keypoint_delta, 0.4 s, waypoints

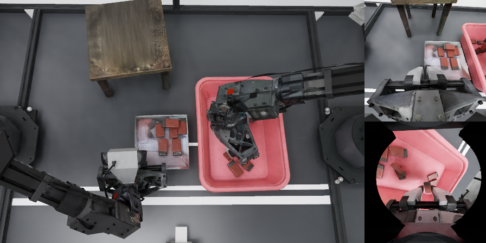R 133 739 152, 21 94 -28, 45 -34 -82, 24. L -110 741 140, -4 66 75, 100 0 6, 2. Camera 795, 1 96 29, 100 -1 0

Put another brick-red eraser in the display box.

R478445489509496494505503516 L500500500496500500505500500
